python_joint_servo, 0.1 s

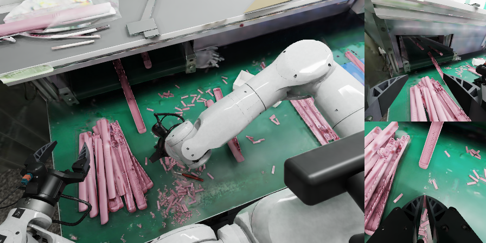R joints -3 -92 -22 -98 142 2 -65, 348 167 40, 44 22 -87, 44 -90 0, 5. L joints 101 -73 -150 -116 -2 38 -82, 360 409 215, 88 -39 -29, -40 -92 2, 90. Camera 49 200 796, 43 -15 -89, -33 -94 0
right.servo_j([-0.048, -1.598, -0.392, -1.704, 2.472, 0.036, -1.127])
right.gripper.move(0.005)
left.servo_j([1.759, -1.272, -2.615, -2.031, -0.043, 0.671, -1.437])
left.gripper.move(0.090)

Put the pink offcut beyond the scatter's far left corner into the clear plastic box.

right.servo_j([-0.028, -1.533, -0.405, -1.764, 2.452, 0.038, -1.111])
right.gripper.move(0.000)
